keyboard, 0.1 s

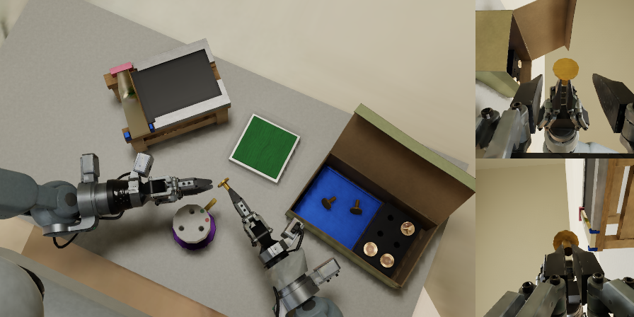R -11 1163 221, -55 0 83, 0 100 0, 9. L -60 1162 238, 99 0 13, 0 -100 0, 46. Camera 1380, 0 97 24, 100 0 0

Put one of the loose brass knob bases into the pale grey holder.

R> x9 L> d8 f1 w1 x1
